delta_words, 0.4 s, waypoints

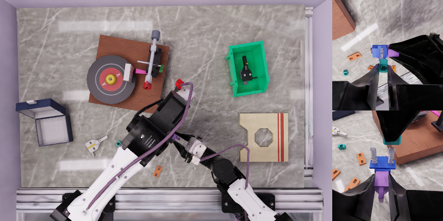R 18 756 -89, -86 11 50, 51 1 86, 20. L -2 689 -56, 25 96 10, 85 -17 -50, 13. Camera 856, -1 100 0, 100 1 0

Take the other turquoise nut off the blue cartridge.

R down 2 near 1 tipaway 0 close 20 L left 4 down 7 near 1 tipnear 1 tipleft 1 close 13
